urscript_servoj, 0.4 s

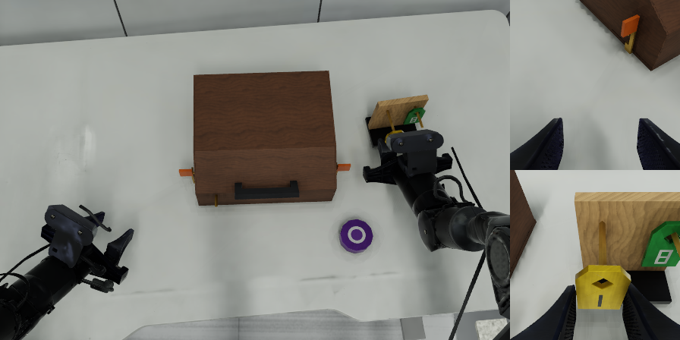R joints 4 107 -30 -5 -40 2, 403 -282 64, 83 9 -55, 10 -99 0, 30. L joints -7 83 -13 41 -31 -20, 274 193 95, 66 -44 -62, -56 -83 -1, 49. Camera 23 -17 946, 37 -2 -93, -7 -100 0
servoj([0.0661, 1.8716, -0.5297, -0.0936, -0.6903, 0.0262]) # right
rq_move(178) # right
servoj([-0.1173, 1.4459, -0.2305, 0.7140, -0.5413, -0.3481]) # left
rq_move(130) # left

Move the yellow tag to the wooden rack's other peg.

servoj([0.0668, 1.8844, -0.5449, -0.0929, -0.6910, 0.0297]) # right
rq_move(191) # right
rq_move(127) # left
